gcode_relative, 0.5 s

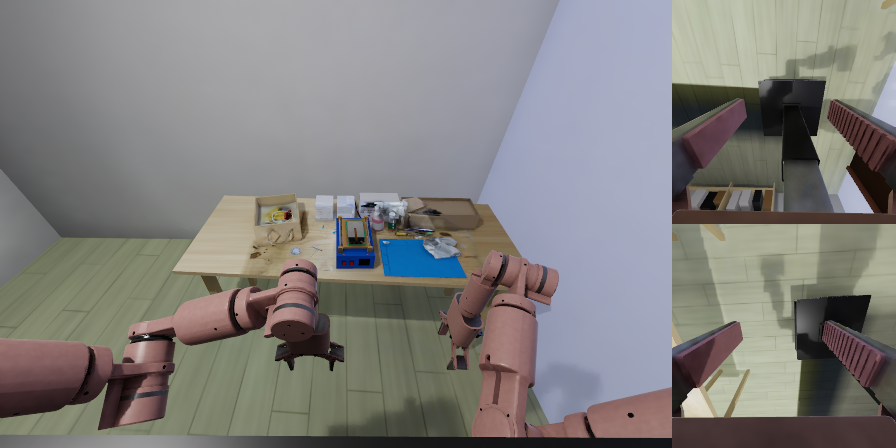R 385 -285 210, 0 0 -100, -100 6 0, 81. L 323 56 261, 0 0 -100, -1 -100 0, 81. Base. Camera 57 -1 908, 77 0 -64, 0 -100 0

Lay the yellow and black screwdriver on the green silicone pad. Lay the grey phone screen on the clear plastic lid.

M100 (base) 24.2 -4.5 0.0
